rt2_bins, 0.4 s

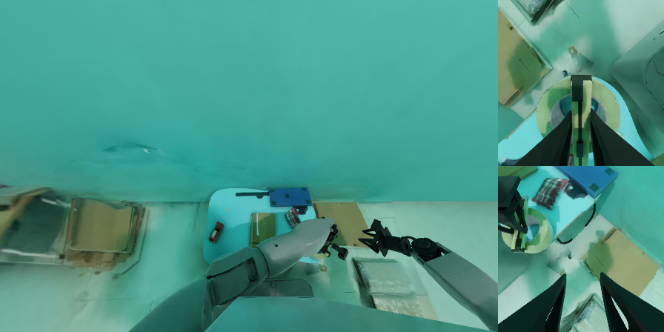R 344 -476 144, 43 42 -80, 71 -71 0, 45. L 312 -293 63, -17 -17 -97, -74 68 1, 22. Base. Camera 160 61 932, 60 0 -80, 0 -100 0

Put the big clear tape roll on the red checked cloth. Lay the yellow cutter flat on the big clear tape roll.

0 128 128 128 128 128 128 128 131 126 127 128 126 129 132 128 128 128
